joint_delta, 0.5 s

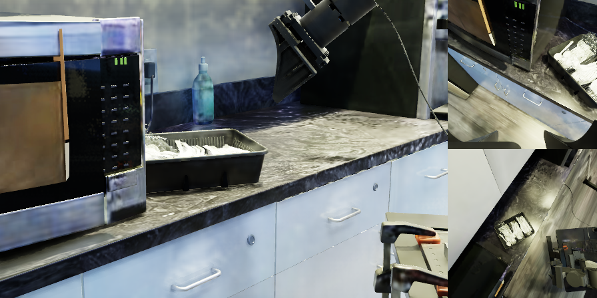R joints -5 73 77 -44 0 0, 28 340 232, 6 76 -64, 100 -8 0, 67. Camera -1020 291 387, 96 13 -23, 14 -99 0

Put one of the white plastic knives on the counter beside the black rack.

R402604511565554551483
